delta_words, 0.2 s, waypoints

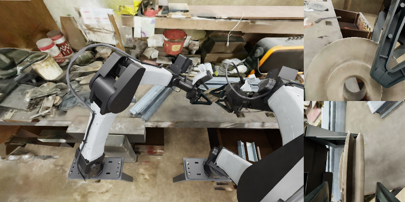R 268 404 311, -41 67 62, 59 71 -38, 51. L 250 430 335, 89 30 -35, -28 -27 -92, 93. Camera 561, 0 81 58, 100 0 0

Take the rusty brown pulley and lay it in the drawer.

R right 4 down 2 cw 1 tipright 1 close 21 L right 0 close 25
